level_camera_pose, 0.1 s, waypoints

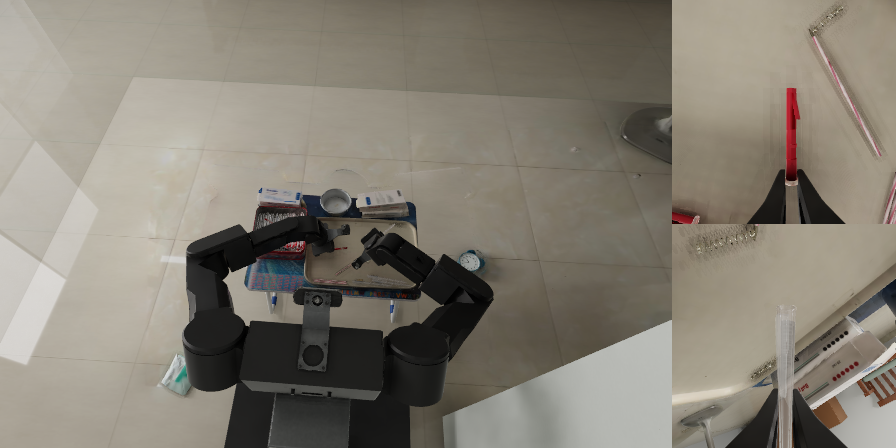R 159 1168 657, 11 73 67, -68 -44 58, 8. L -2 1194 632, 39 92 6, 16 0 -99, 7. Camera 1248, 1 85 52, 100 -1 0
R540792414511573567432456558008 L499799408539592506516500401007

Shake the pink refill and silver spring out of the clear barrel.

R544793416510575565434456561005 L499799408539592507517500401002
